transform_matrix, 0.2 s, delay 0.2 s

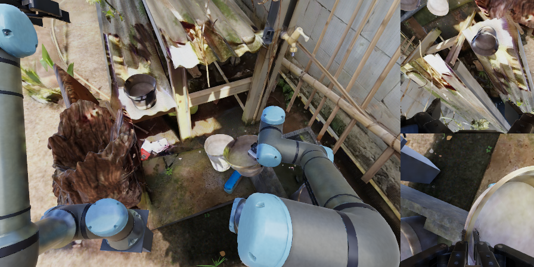R 291 -256 371, -6 -8 -99, 73 68 -10, 9. L 374 386 956, 67 -29 -68, 16 96 -24, 88. Camera -163 -15 1269, 55 4 -83, 5 -100 -1
right matrix: -0.681 0.730 -0.060 0.291 0.732 0.676 -0.082 -0.256 -0.019 -0.100 -0.995 0.371; gripper: 0.009
left matrix: -0.724 0.161 0.670 0.374 -0.052 0.957 -0.285 0.386 -0.688 -0.241 -0.685 0.956; gripper: 0.088

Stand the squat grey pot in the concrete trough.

right matrix: -0.537 0.840 -0.074 0.289 0.843 0.533 -0.071 -0.283 -0.020 -0.101 -0.995 0.369; gripper: 0.000
left matrix: -0.723 0.162 0.671 0.374 -0.051 0.957 -0.286 0.386 -0.688 -0.241 -0.684 0.955
